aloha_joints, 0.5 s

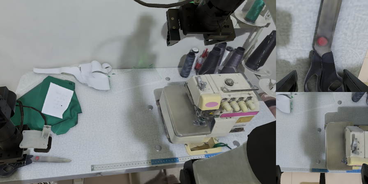R joints -3 76 94 -82 -3 -2, 278 -227 397, 44 3 -90, 0 -100 -3, 96. L joints 6 97 31 -23 0 94, 208 242 42, 1 0 -100, -100 -3 -1, 54. Camera -93 -20 654, 64 -17 -75, -16 -98 8
[0.107, 1.699, 0.535, -0.393, 0.000, 1.647, 0.55, -0.056, 1.326, 1.648, -1.433, -0.052, -0.039, 0.97]

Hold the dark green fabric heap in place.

[0.139, 1.602, 0.698, -0.679, 0.003, 1.391, 0.55, 0.219, 1.344, 1.528, -1.364, 0.104, 0.366, 0.87]
